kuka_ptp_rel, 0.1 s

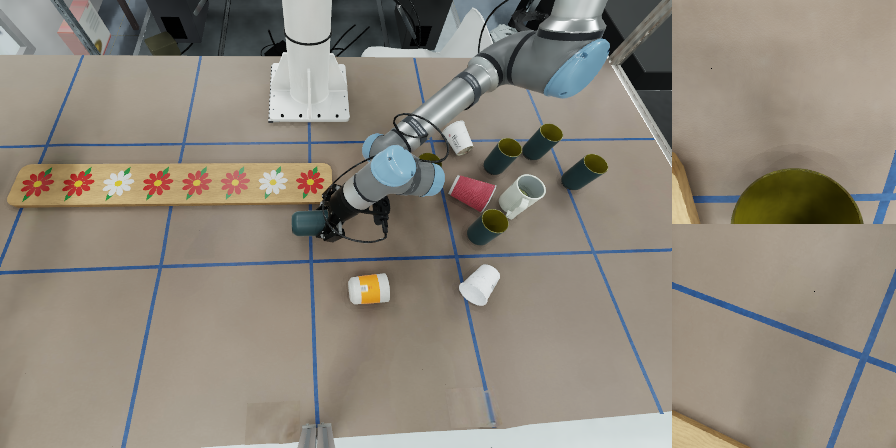R joints 85 -89 90 -84 140 -11, 515 -755 174, 0 10 -99, 35 -93 -9, 88. L joints -37 -136 -66 -140 -124 -168, 513 15 54, -1 -49 -87, 100 -1 0, 69. Camera 856 3 810, -41 7 -91, 6 100 5

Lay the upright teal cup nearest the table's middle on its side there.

L: PTP_REL {A1 0.12, A2 -0.20, A3 0.74, A4 -0.57, A5 0.12, A6 -0.05}
L: GRIP(28.3)
